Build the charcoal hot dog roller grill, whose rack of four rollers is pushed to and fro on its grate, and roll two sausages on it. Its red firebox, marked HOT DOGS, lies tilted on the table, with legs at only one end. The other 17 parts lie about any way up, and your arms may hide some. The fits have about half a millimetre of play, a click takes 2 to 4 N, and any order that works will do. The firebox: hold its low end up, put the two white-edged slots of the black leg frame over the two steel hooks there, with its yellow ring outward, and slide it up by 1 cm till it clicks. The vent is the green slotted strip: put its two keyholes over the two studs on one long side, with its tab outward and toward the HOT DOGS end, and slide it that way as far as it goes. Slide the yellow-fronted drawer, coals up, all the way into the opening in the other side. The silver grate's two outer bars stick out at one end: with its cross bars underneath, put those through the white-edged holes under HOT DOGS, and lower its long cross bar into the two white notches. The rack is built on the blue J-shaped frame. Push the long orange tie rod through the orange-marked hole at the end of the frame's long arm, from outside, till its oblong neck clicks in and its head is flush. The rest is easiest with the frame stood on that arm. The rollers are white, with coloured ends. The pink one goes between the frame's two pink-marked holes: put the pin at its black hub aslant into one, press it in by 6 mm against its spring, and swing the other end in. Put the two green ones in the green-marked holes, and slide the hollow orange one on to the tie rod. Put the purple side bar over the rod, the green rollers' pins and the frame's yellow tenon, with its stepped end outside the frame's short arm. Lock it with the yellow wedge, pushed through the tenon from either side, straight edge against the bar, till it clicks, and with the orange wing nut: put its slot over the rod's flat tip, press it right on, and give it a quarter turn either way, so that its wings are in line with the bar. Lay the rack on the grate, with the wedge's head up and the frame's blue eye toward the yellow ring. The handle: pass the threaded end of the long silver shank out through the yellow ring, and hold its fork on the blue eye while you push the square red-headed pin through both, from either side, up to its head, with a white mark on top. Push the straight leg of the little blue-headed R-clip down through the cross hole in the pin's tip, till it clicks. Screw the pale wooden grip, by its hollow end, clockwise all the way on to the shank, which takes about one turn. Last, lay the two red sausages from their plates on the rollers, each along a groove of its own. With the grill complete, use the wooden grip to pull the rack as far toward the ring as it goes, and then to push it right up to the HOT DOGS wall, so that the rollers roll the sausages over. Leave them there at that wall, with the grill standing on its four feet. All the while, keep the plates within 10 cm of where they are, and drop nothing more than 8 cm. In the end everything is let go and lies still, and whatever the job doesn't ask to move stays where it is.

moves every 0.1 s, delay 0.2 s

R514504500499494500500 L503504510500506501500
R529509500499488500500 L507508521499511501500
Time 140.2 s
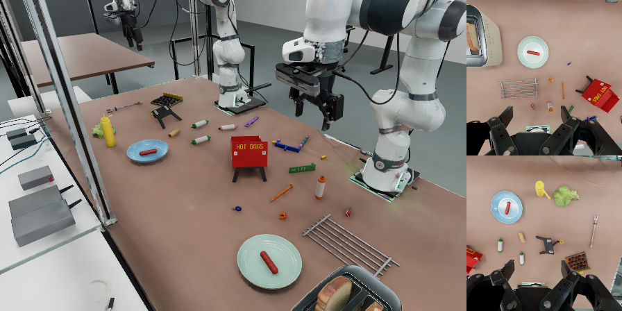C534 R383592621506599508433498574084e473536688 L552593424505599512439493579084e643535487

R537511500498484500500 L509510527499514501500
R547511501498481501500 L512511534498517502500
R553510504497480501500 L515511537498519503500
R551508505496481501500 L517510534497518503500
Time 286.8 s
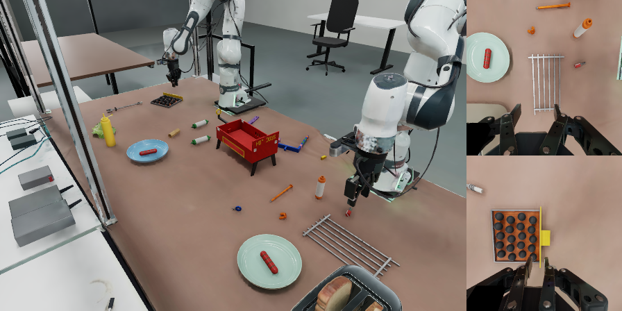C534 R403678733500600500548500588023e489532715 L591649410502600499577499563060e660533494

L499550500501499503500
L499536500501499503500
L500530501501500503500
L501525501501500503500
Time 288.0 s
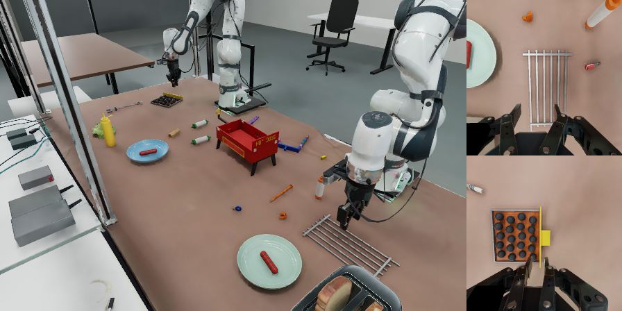C534 R403678733500600500548500588023e489532715 L591671411502600499576499564060e649535486

L502516501
L502513501
L502511500
L501509500
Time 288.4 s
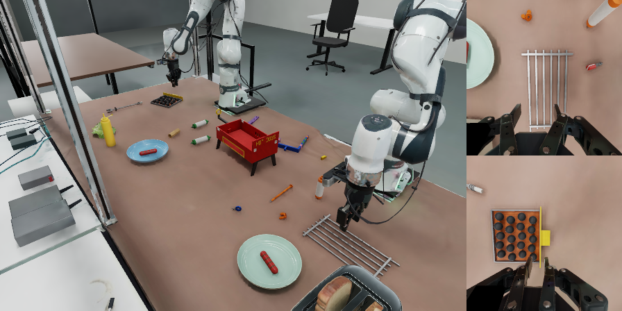C534 R403678733500600500548500588023e489532715 L591674411502600499576499564060e648535485

L501509500
L501509500
L501509500
L501509500
L501509500
L502508500
L503506500
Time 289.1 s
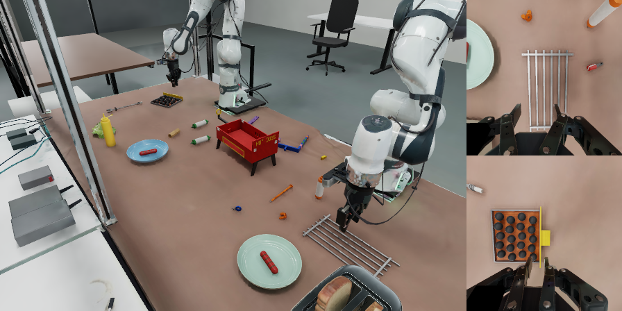C534 R403678733500600500548500588023e489532715 L591675411501600499577500564060e648535484

L502503499
hold
hold
hold
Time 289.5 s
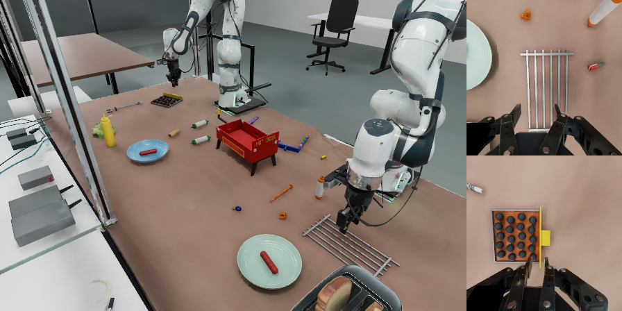C534 R403678733500600500548500588023e489532715 L591677411500600500577500564060e647535484

R500509499
R500519499
R500529499
R499536501
R499534503
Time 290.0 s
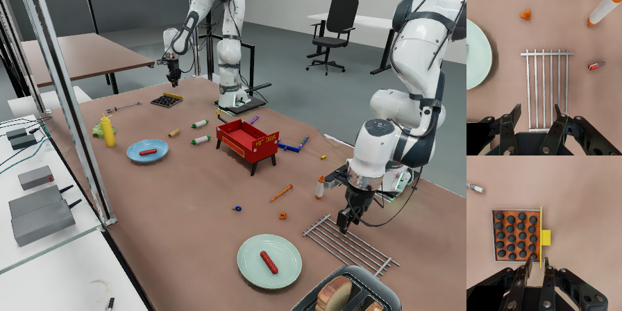C534 R403678733499600499548501588023e488533715 L592677411500600500577500564060e647535484

R498533504503500498500
R498530505503501499500
R497527505
R497521506503500499500
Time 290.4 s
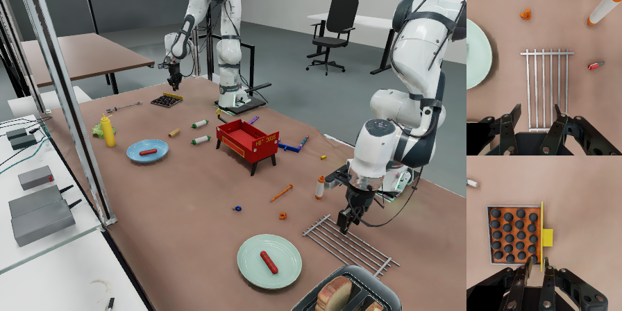C534 R404685732499600497548503587023e480533713 L592676411500600500577500564060e647535483

R497519506503500499500
R496517505503500499500
R494517504503500500500
R494517504504500500500
